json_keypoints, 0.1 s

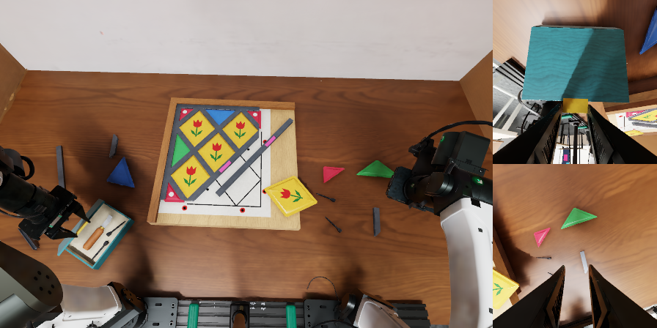R 270 -362 172, 38 -15 -91, -39 -92 0, 32. L 179 368 139, -17 -26 -95, 88 -48 -2, 33. Camera 48 -1 751, 43 -1 -90, 1 -100 2
{"right": {"points": [224.5, -343.0, 281.7, 279.9, -337.7, 172.3, 259.8, -385.4, 172.0]}, "left": {"points": [198.7, 399.4, 253.0, 202.3, 355.0, 138.4, 155.5, 380.4, 139.5]}}

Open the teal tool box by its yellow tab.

{"right": {"points": [224.5, -343.0, 281.6, 279.9, -337.2, 172.1, 259.5, -385.8, 171.9]}, "left": {"points": [205.6, 413.4, 256.2, 202.5, 363.6, 145.1, 165.8, 384.3, 144.8]}}
